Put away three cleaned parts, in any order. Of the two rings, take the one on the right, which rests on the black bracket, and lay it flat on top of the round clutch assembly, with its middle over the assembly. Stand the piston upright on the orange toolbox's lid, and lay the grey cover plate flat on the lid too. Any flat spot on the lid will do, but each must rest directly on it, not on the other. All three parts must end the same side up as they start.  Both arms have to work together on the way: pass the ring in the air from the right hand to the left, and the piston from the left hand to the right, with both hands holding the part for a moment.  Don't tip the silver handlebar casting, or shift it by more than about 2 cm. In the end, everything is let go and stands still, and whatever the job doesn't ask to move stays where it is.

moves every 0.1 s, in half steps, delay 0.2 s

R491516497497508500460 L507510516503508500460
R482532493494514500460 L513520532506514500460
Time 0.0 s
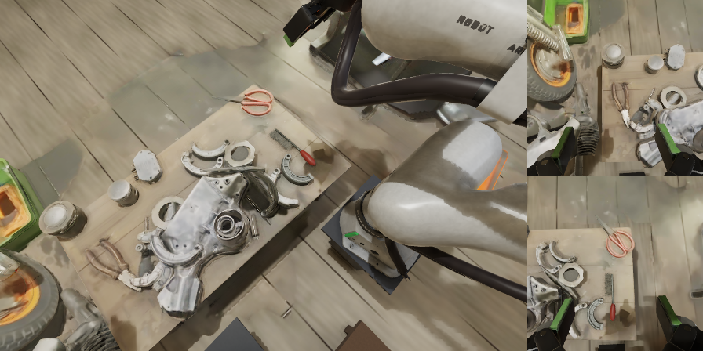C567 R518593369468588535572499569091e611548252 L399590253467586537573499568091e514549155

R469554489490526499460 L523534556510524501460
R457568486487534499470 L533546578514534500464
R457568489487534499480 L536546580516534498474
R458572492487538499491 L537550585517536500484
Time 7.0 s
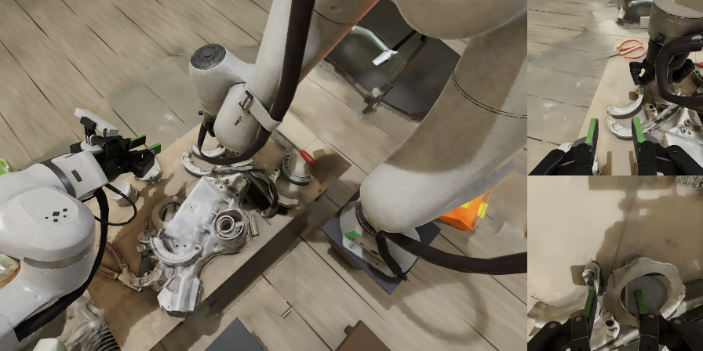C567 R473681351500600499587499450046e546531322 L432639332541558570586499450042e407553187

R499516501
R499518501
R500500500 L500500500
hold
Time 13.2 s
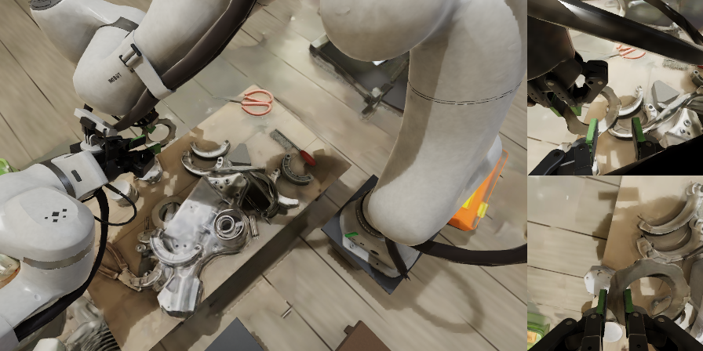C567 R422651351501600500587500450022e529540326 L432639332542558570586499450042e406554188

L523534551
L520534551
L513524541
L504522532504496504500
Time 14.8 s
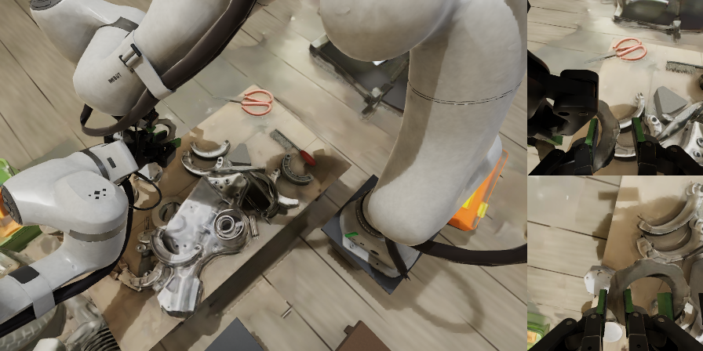C567 R422651351501600500587500450022e529540326 L440650342543558569586496449042e401560203

L490500510504496504500
L490500510503496506500
L493500507503498506460
L496500504501500504460
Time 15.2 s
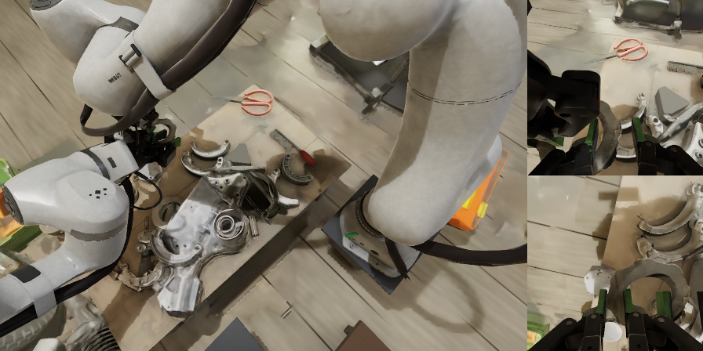C567 R422651351501600500587500450022e529540326 L439650343542558570586498450042e401560203

L497500503501500501461
L497500500500500500471
L497500500500500500478
L497500500500500500478
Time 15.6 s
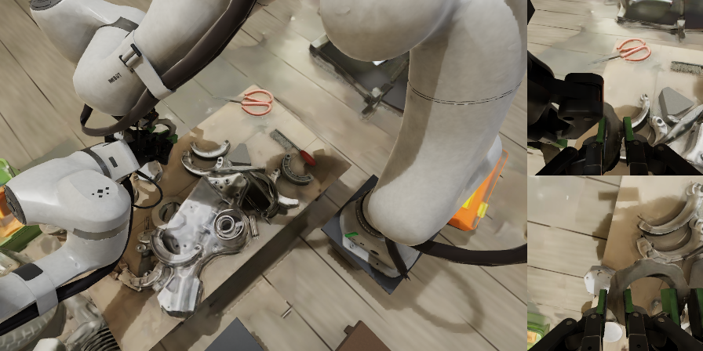C567 R422651351501600501587500450022e529540326 L439650344541558570586499450023e401560204

L497500500500500500478
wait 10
R503500500499500499520
R503500500499500499520
R503500500499500499520
R503498500500500500511 L504500499
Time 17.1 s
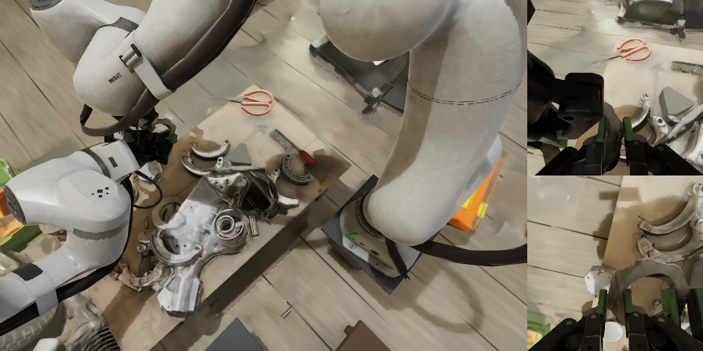C567 R422651351500600501587500450031e529540326 L438650344541558571587500450023e401560204

L510498499
L510498499
L510498499
L510498499
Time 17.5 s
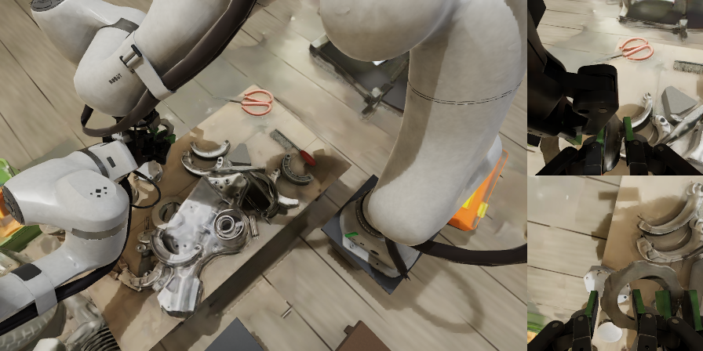C567 R422651351500600500587500450043e529540326 L437650344541558571587499450023e401561204

L508498497
L506498497
L503498497
hold
R500476500
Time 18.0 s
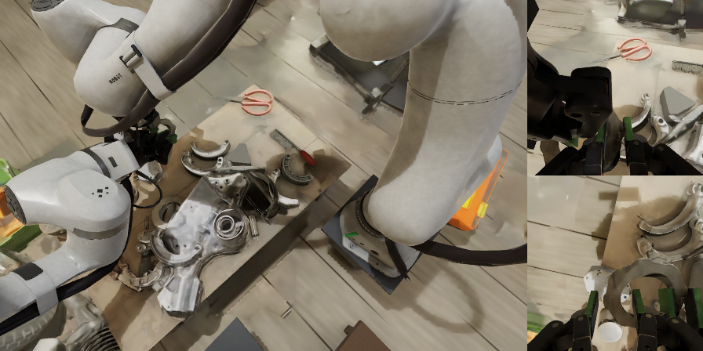C567 R422651351500600501587500450043e530540325 L438650344541558570586499450023e401561204

R500454500
R499440499497494500540 L497498494
R499432496499486499540 L493500493
R494450492497476497537 L470498473500496500490
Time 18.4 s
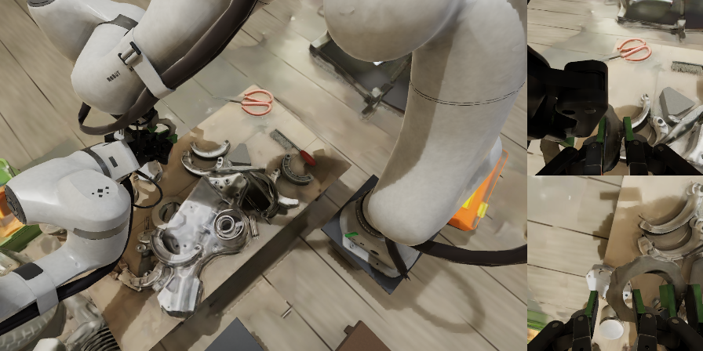C567 R422647351499600501587501450045e531539324 L439650344541558570586499450023e401561204

R491470489497470497526 L450498454500494500490
R489488486494466497516 L432498438500492500490
R487498487494466497506 L423498427500490500490
R487502490494472497500 L442498440500492500490
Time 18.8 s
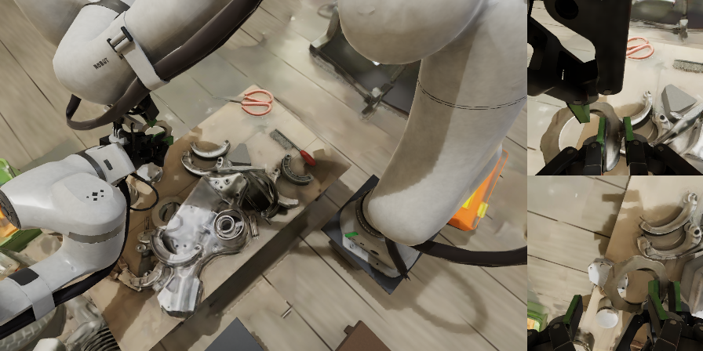C567 R421641350499600502592502461082e532537322 L433650340540558571588499452023e401560199

R486502492496472499500 L444498440500494500490
R483502492496470499500 L446498441499494501490
R484504493496476499500 L456498451
R482506493496474499500 L447498445500494503490
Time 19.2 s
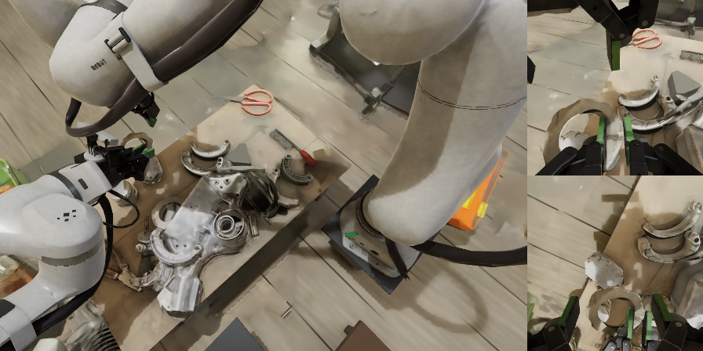C567 R421640349499600502597501474082e532537322 L423650332536557573590499456023e402560188

R479510493497472497500 L443500438500494503490
R480510494497474497500 L453502448
R477522495497472497500 L447502442499494501490
R475534495497470497500 L444500440499494501490
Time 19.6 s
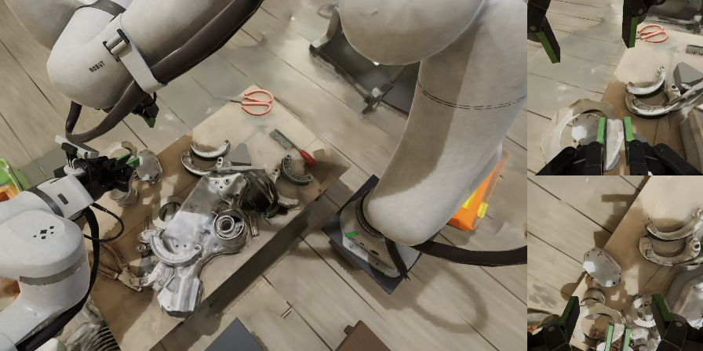C567 R420641347499600501599501485082e532537322 L415649324533557575591500459023e404560180

R476536496497474497500 L454500449
R470544493499474499500 L447500442499494501490
R466552492499470499500 L443502438497494500490
R466544492499474501500 L453502448
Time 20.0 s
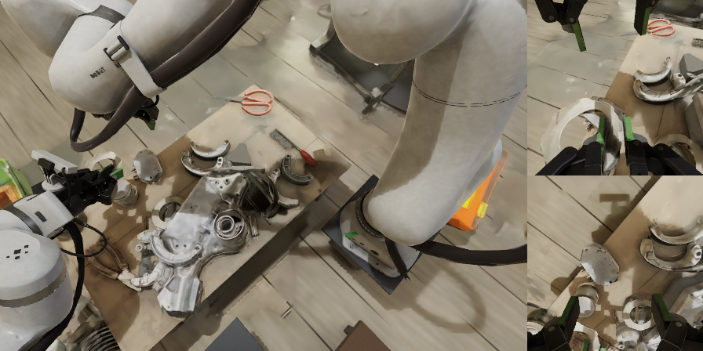C567 R419644346500600500600500497082e530539324 L407649317531557576593500463023e406559172

R462550490499472501500 L447502442497494500490e524504447
R459554490500470503500 L442502440499494501490e524504447
R460546492500474503500 L452502449499494499490
R459550490500472503500 L446502447500492497490
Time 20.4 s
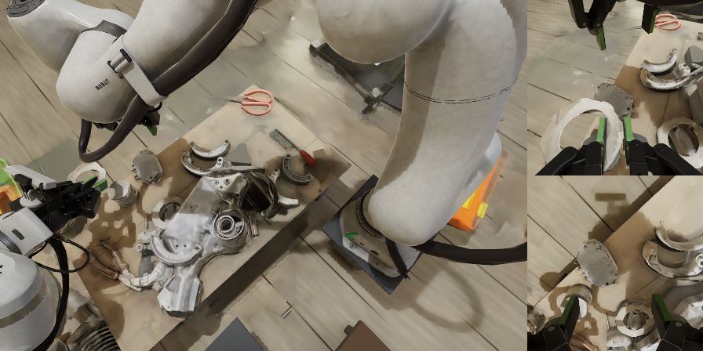C567 R418651344502600500600498509082e527542326 L398649309528558577594501465023e410559165

R459554490500470503500 L442500445500492497490
R462546493500474503500 L449500455
R460550492499474504500 L443500450499494499490
R460552492499472504500 L439500448500494500490
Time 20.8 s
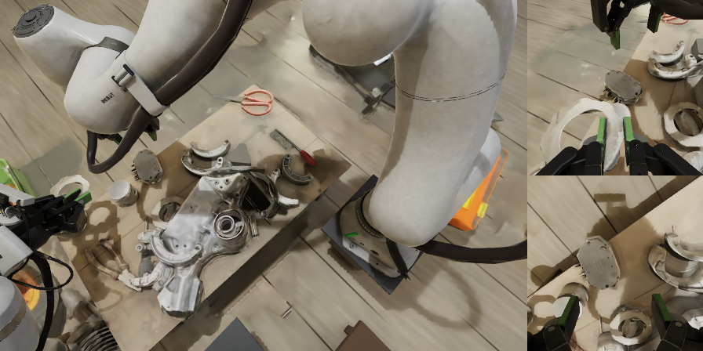C567 R416657342502600500598498522082e524545328 L390649302525558578595500469023e413559159

R462548493500474503500 L446500452
R462546493500476503500 L449502455499496499490
R463542495500478503500 L456504459499496499490
R465538496500480503500 L459504465
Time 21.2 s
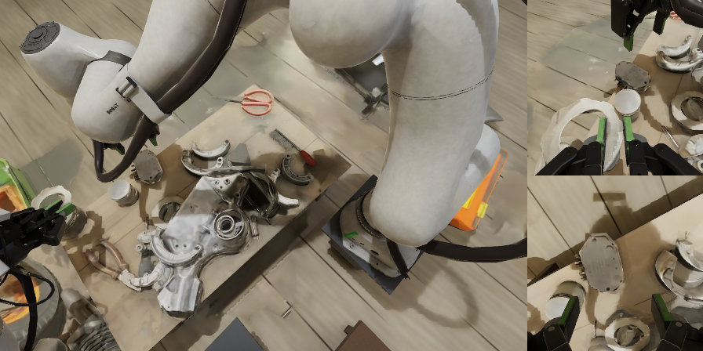C567 R414662340502600500595499532082e522548329 L382649295523557579596500472023e416559155

R466534497501482504500 L466506469499496499490
R467532499501486504500 L470508473
R470526502501488504500 L477508478
R472524503500488503500 L479510479
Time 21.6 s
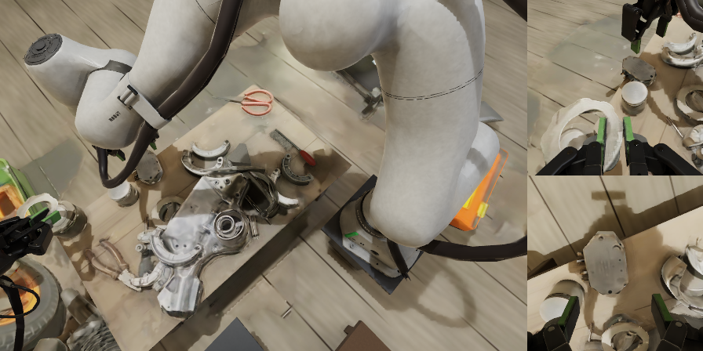C567 R413666339501600499592499539082e520550330 L377648291521557579597500474023e418559152

R472524503501488501500 L480510480
R472524503503488503500 L480510480499498499490
R472526500503488503500 L479508479
R473526502503490503500 L481508482
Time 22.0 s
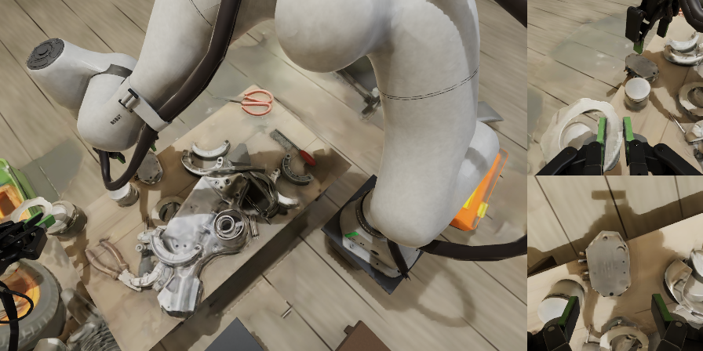C567 R412668338501600499590499543082e519551331 L375648289520557579597500475023e419560152

R475522503500492503500 L486508486
R475518506500494503500 L489510489
R476514507 L493510490
R476514507 L494510492
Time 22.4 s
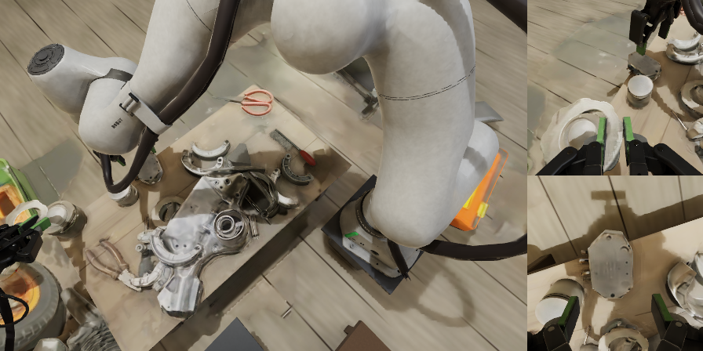C567 R412669338501600499589499546082e518552331 L374648288520557579597500476023e419560151

R479512507 L494510492
R482512504 L494508492
R486510503 L494508494
R492506500 L497504497
